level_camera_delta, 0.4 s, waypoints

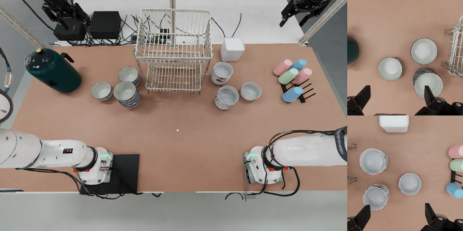R 529 441 606, -2 100 -1, 100 2 3, 89. L -463 446 610, -1 100 4, 100 1 -1, 89. Camera 936, -1 93 36, 100 2 0

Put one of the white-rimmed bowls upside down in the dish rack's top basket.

R488536509500500503459
